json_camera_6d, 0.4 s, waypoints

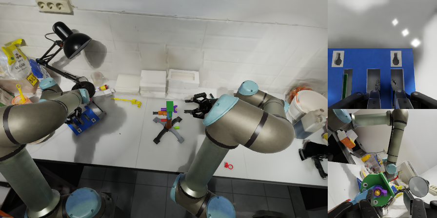R 115 -14 977, -100 2 -5, 1 -90 -43, 53. L -527 86 1177, 17 69 70, -70 59 -41, 19. Camera 1053, 2 -56 -83
{"right": {"position": [0.115, -0.014, 0.977], "rotation": [0.052, 0.431, -0.901, 0.006, -0.902, -0.431], "gripper": 0.053}, "left": {"position": [-0.527, 0.086, 1.177], "rotation": [0.694, 0.422, -0.583, -0.700, 0.585, -0.410], "gripper": 0.019}}

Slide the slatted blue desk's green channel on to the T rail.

{"right": {"position": [0.115, -0.014, 0.977], "rotation": [0.052, 0.431, -0.901, 0.006, -0.902, -0.431], "gripper": 0.052}, "left": {"position": [-0.525, 0.005, 1.057], "rotation": [0.694, 0.423, -0.582, -0.700, 0.585, -0.409], "gripper": 0.000}}
